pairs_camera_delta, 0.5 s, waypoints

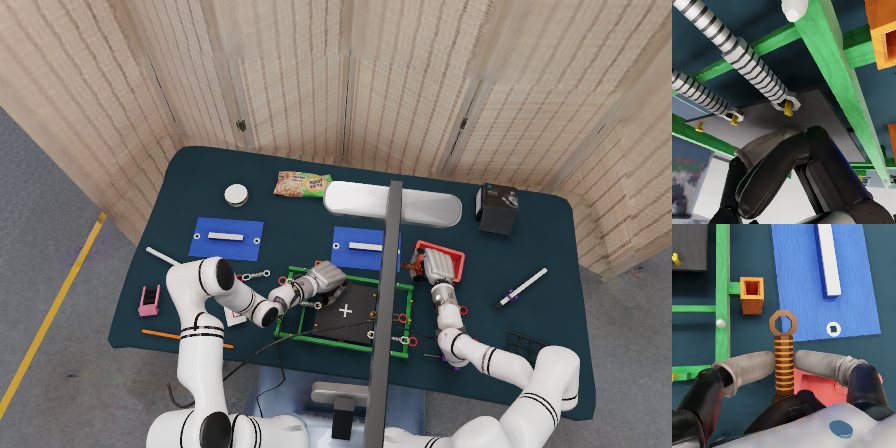R 219 125 1191, -46 18 87, 20 -93 30, 13, tips 14 97 113, 4 114 148, -8 77 94, -25 82 78, -43 75 77. L -4 215 1182, 36 80 48, 66 -58 48, 0, tips 14 98 105, 43 104 136, 34 76 79, 51 74 70, 61 80 51. Camera 1205, 2 -46 -89

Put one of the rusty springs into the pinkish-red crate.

R: position x=+58 y=-27 z=+34 rotation rx=-7.2 ry=-1.0 rz=+4.2 grip=-13 thumb thumb_x=+0 thumb_y=+0 thumb_z=+0 | L: position x=+0 y=+0 z=+0 rotation rx=-0.1 ry=+0.0 rz=+0.0 grip=-1 index index_x=+0 index_y=+0 index_z=+0
